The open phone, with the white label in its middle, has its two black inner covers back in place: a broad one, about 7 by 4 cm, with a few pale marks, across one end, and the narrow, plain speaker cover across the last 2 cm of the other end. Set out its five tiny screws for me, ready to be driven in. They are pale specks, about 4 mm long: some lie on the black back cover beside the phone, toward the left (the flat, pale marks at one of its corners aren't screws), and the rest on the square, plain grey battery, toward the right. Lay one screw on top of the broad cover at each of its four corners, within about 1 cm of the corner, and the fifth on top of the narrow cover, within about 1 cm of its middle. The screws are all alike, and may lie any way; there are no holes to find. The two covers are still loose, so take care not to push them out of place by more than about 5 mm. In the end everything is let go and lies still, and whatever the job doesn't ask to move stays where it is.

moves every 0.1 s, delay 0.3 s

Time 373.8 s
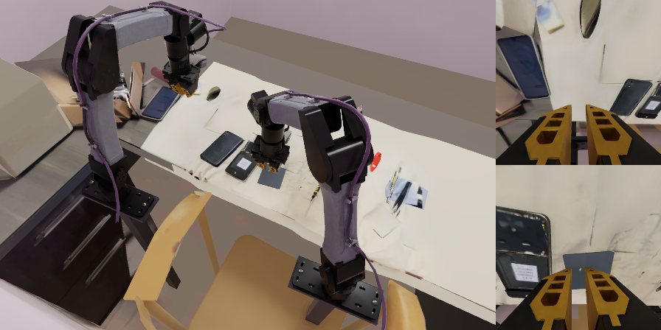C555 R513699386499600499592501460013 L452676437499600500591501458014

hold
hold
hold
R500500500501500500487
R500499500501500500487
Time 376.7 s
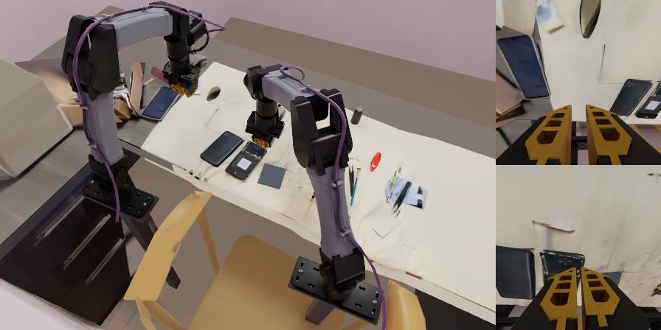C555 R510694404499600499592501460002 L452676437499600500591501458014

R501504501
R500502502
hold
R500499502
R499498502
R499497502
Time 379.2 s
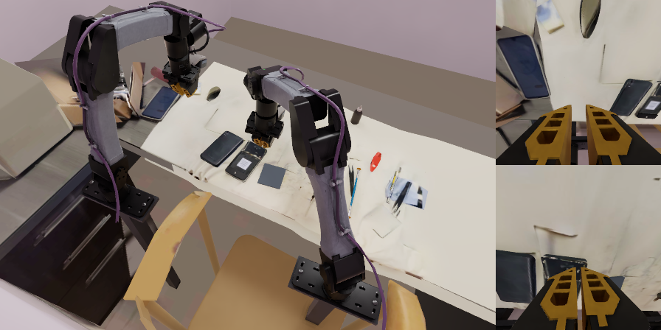C555 R509695405498600500592502460002 L452676437499600500591501458014

R502506496
R501503497
hold
hold
hold
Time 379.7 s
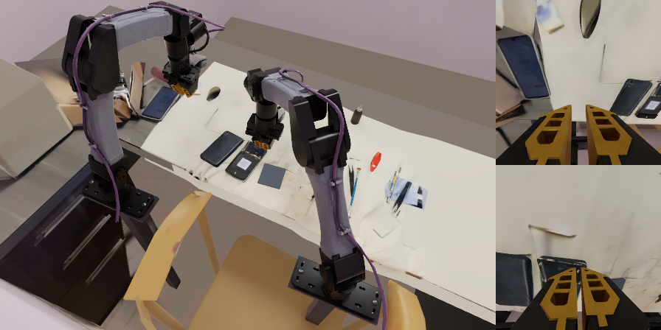C555 R510697405499600499592501460002 L452676437499600500591501458014

R500500500500500500514
R500500500500500500512
R500500500500500500509
hold
hold
hold
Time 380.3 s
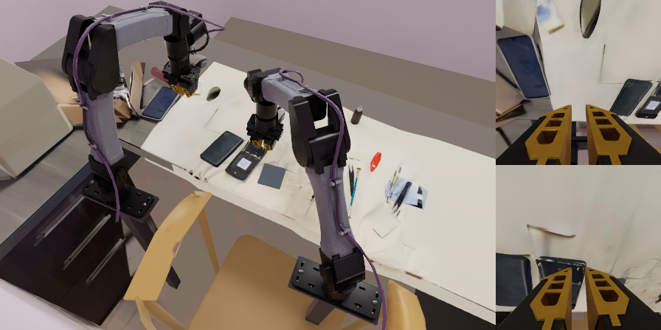C555 R510697405499600499592501460013 L452676437499600500591501458014

R500492500
R500484500
R499467498
R498451496
R492444485
R487444472
R485452463
R480455462
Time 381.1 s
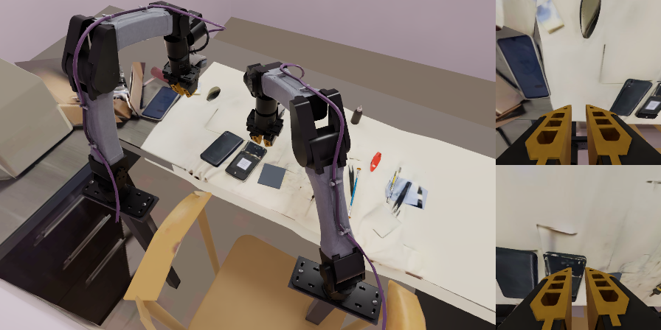C555 R509692406499600499592501460013 L452676437499600500591501458014

R484465467
R490474473
R496480482
R498482488
R498480490
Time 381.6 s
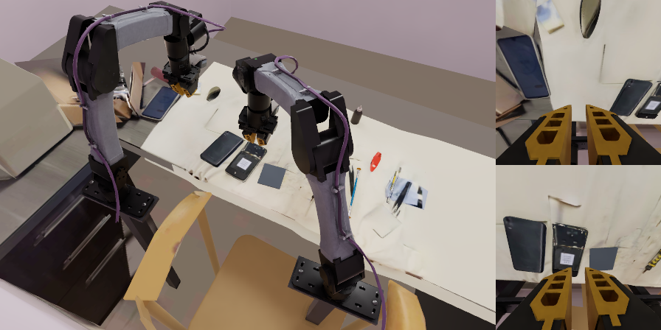C555 R504682397499600498592500462013 L452676437499600500591501458014

R498480490
R498480490
R498480490
R498482491
R499488494
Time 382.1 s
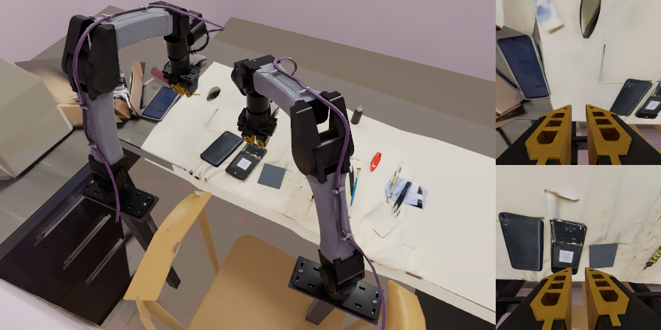C555 R504682396499600497592500461013 L452676437499600500591501458014

R500496497
hold
R500503500
R500503501
R500503501
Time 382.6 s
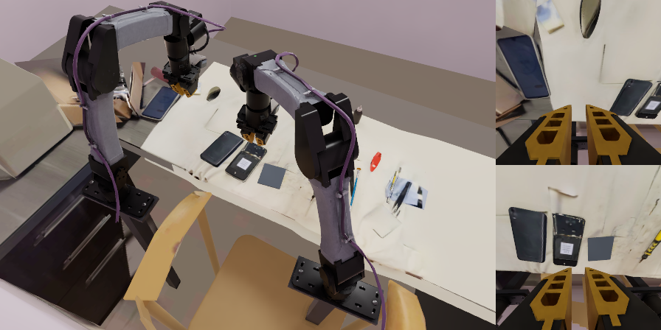C555 R503676393499600499592501460013 L452676437499600500591501458014

R499503501
R499503501
R500503501
R500502501
R500503501
R500502501
R500502501
R499502501
R499502501
R500502501
R500502501
R500502501
R500502501
R499502501
R500502501
hold
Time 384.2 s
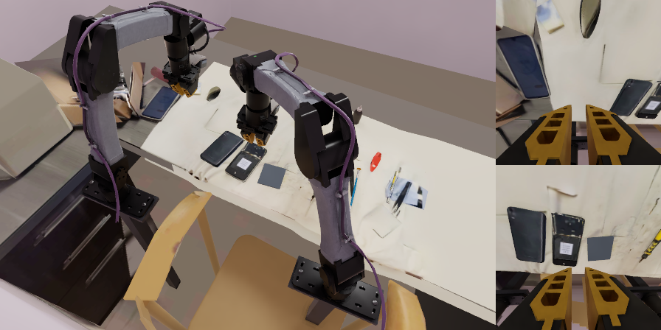C555 R503677393499600499592501460013 L452676437499600500591501458014

done
